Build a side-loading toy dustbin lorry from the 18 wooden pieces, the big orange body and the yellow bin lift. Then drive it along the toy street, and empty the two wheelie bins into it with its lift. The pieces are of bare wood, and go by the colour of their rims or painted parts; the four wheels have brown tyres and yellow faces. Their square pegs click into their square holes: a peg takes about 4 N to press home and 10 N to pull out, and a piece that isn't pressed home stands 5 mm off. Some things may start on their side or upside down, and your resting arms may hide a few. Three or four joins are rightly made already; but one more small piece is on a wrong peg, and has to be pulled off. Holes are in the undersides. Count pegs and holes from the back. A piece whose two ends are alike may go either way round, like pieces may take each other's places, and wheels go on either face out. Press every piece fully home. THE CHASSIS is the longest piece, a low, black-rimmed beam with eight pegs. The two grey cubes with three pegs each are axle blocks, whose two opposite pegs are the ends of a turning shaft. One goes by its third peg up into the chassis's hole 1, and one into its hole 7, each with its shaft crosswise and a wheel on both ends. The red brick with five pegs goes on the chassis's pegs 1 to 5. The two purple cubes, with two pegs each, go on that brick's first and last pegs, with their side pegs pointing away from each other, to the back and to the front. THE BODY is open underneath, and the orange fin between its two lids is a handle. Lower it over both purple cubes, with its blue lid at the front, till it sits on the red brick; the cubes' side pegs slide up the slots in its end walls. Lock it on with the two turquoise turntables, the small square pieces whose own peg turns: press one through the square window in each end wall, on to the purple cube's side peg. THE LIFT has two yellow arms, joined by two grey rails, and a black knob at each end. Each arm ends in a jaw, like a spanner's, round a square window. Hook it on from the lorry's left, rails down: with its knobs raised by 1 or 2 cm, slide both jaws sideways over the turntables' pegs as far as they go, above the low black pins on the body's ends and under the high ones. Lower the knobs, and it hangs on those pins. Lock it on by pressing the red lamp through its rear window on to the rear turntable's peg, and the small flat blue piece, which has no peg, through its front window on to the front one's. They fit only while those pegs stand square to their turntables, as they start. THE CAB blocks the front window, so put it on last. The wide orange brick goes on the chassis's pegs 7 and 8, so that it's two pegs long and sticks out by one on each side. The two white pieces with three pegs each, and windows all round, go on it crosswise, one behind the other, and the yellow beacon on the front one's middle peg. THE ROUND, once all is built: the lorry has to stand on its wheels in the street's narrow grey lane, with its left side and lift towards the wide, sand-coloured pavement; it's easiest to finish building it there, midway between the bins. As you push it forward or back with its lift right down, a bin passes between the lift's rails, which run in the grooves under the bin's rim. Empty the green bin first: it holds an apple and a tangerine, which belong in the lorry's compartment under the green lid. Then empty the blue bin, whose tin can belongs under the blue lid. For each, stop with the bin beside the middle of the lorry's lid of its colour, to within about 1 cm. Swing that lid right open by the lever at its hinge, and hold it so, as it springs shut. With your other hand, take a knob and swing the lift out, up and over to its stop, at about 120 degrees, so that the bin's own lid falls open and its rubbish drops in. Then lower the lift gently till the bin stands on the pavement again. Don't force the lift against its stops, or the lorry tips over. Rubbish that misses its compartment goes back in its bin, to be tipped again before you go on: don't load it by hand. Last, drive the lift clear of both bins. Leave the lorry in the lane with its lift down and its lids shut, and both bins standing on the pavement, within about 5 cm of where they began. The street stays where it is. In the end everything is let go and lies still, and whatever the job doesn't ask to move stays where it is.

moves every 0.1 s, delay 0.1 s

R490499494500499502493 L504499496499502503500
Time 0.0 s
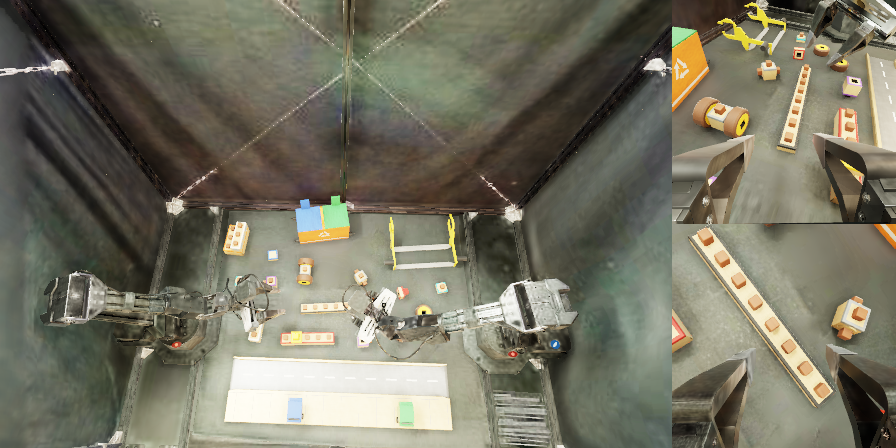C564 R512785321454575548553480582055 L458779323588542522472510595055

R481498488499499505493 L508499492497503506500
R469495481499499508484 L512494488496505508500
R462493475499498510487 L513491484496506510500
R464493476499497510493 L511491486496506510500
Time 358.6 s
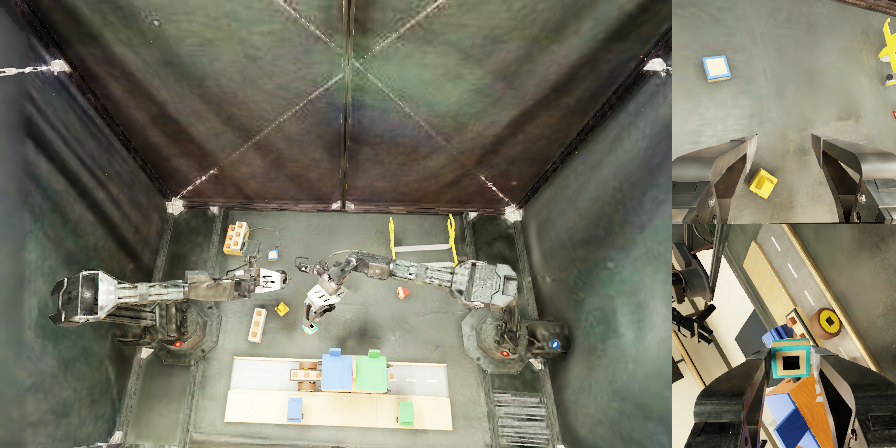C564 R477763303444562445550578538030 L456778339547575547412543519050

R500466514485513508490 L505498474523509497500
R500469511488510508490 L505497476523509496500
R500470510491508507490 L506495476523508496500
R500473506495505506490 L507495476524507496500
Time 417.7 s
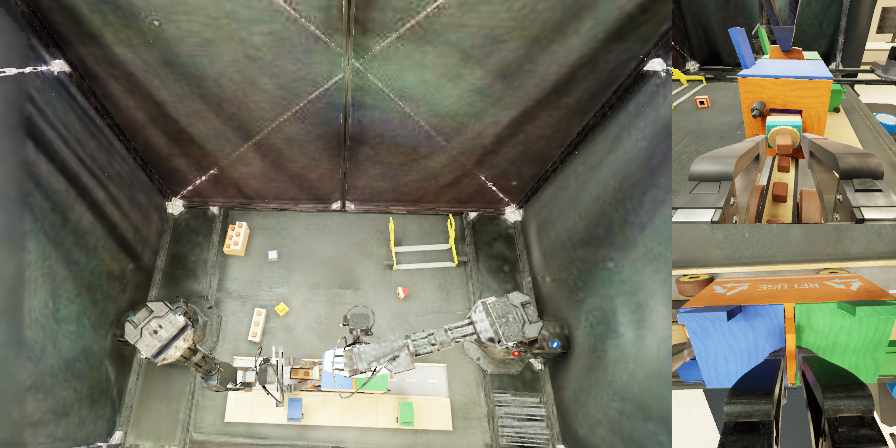C564 R508765275499600503600502496007 L484780273599511507493500600030

R499495499 L503493512499496498490
R499495501 L504490508498496497490
R498496503 L504487504498498497490
R498495502 L504488504498498497490
R498495502 L504489504498498497490
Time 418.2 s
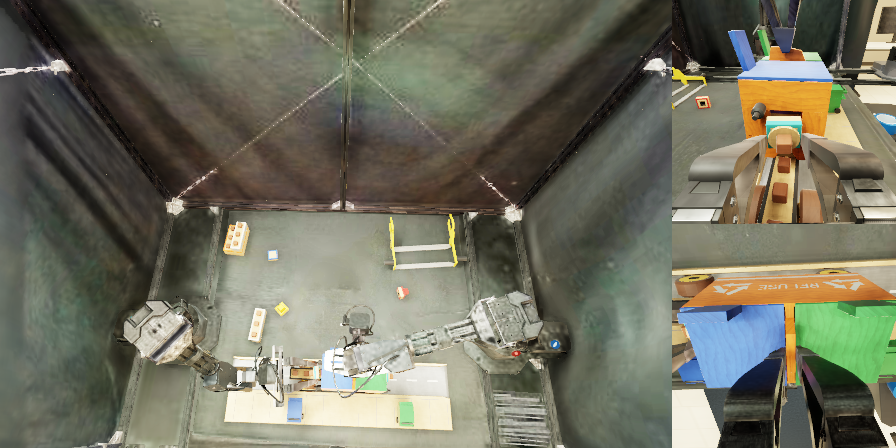C564 R508765275498600503600502496007 L484780273599511507493500600030

R498495503500502502494 L504488502499498497490
R498495505 L504488499499499497490
R499495504 L505488498498499496490
R498495504 L504487498498499496490
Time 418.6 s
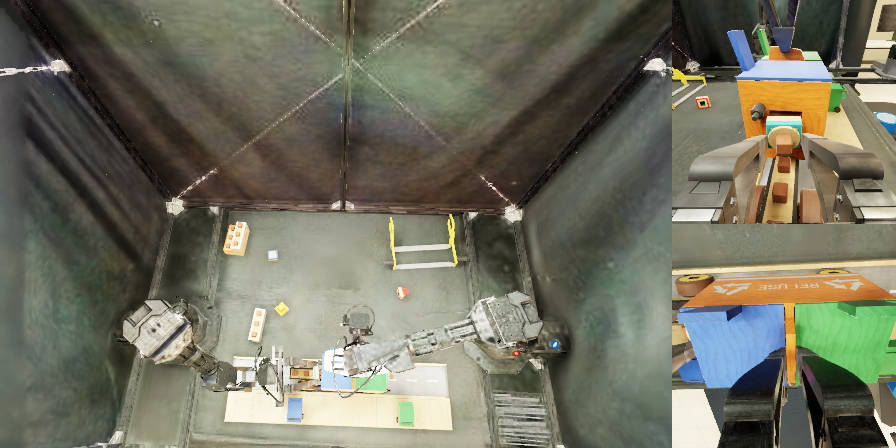C564 R508765275498600503600502496007 L484780273599512507493499600030

R498495504 L506488501498498496490
R499495503 L507490503498497497490
R499495502 L506489503498498497490
R498495502 L506490502498498497490
R498493504 L505493502498502501490
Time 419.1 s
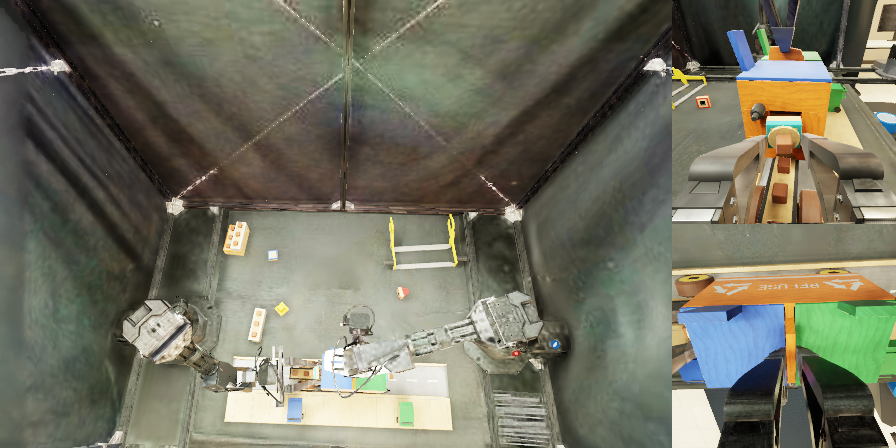C564 R508765275498600503600502496007 L484780273599512508492499600030

R497492503 L504497504499506506490
R498492504 L503496502499506509490
R497491505500501503494 L503496499499505510490
R497491504500501503494 L502497499499505504490
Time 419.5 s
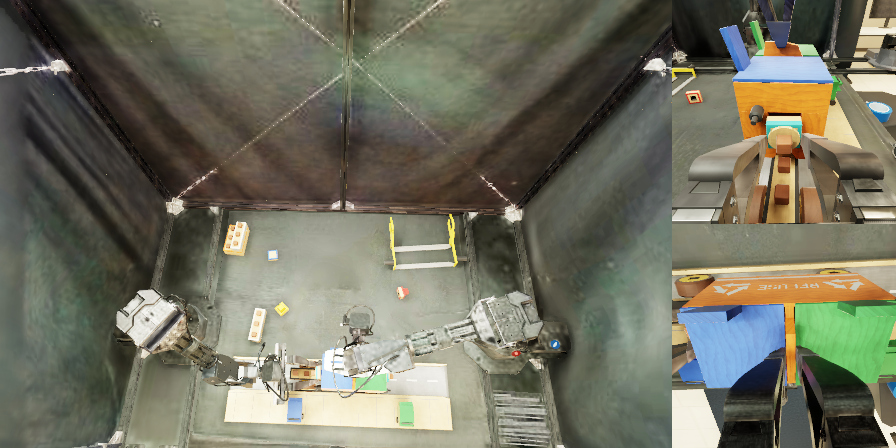C564 R508765275498600503600502496007 L485780273597522501499500600031

R497490504500501503494 L501500501499506498490
R497491505 L500501501500506496490
R497491504 L501499500500502498490
R498492504 L502495497500499500490
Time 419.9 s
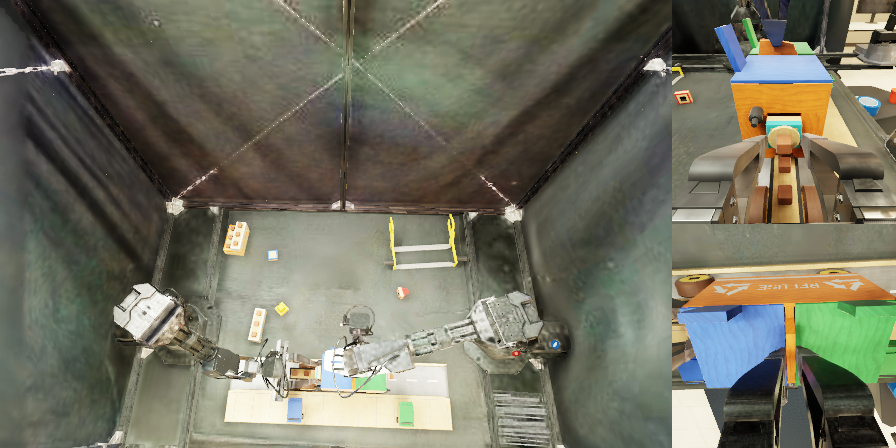C564 R508765275498600503600502496007 L485780273598521495505500600031

R497491504500502503494 L503495497
R497491504 L503495496
R497491505 L504494496
R498492504 L503494496
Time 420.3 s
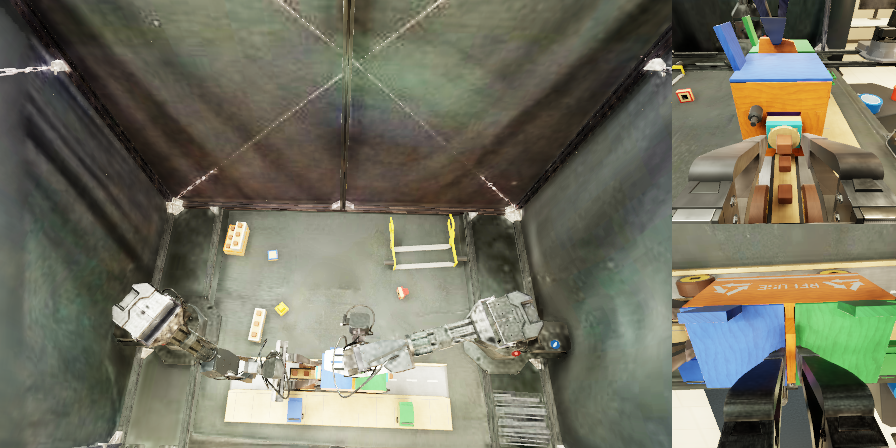C564 R508765275498600503600502496007 L485780273597523496504500600031

R497491504 L503494496
R497491504 L503495497
R497490504500501503494 L503495497
R497492504 L503494496
R498491505 L503493497
R497491504 L503494496
R497490504500502503494 L503495496
R497492504 L503494496
R498491504 L504493496
R498491504 L503495497
R498491503 L503494497
R497491504500501503494 L503494496
R497491504 L503495497
R497491504 L503495498
R498492504 L503494497
R498491504 L503494496
R497491504500501503494 L503494496
R497491504 L503494496
R498491505 L503494496
R498492504 L503495497
R498491504 L503494496
R497491504 L503493497
R497493505 L505496498497499499490
R496494505 L507497501496498499490
R494494505500502503494 L507498500499501497490
R493495507501502503494 L508498503502503494490
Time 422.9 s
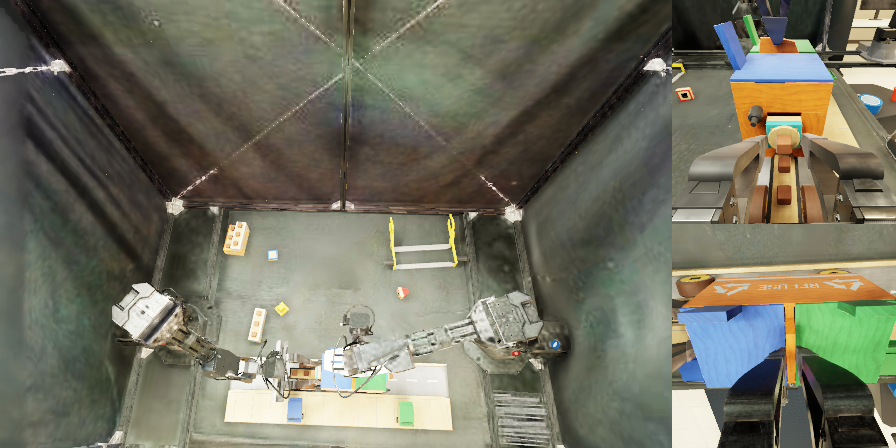C564 R508765275498600503600502496007 L485780273597523496504501600031

R492494508500502504494 L509494502500502498490
R492495508500502504494 L507492501498501502490
R491494508501502504494 L508490502497499504490
R492494508501502504494 L508492499499495502490
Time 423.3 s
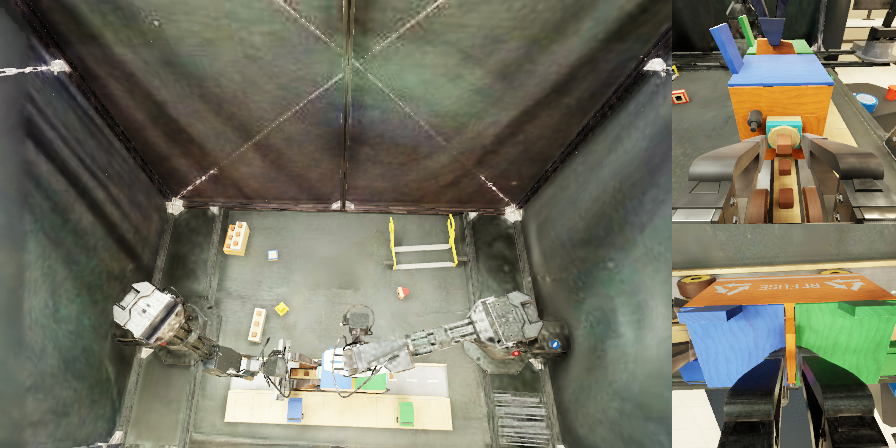C564 R507765275498600503600502496007 L486780273597525493507501600031

R493494507501502503494 L507495499501490500490
R493495508501502503494 L505496499500494497490
R493494508500502503494 L505496503498499494490
R493494507500502504494 L505497503498501495490
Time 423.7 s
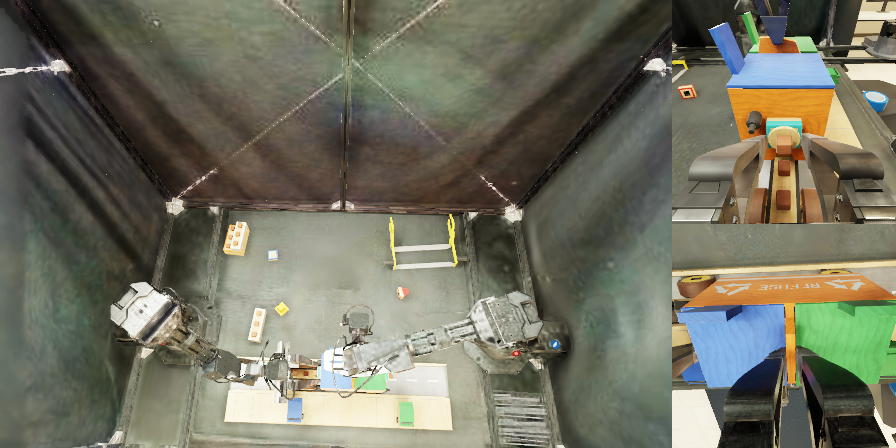C564 R507765275498600503600502496007 L486780273597525498502500600031

R493494508501502503494 L504496503499500496490
R493495508501502503494 L504497503
R492494507500502504494 L504497502
R493494507500502503494 L504496503
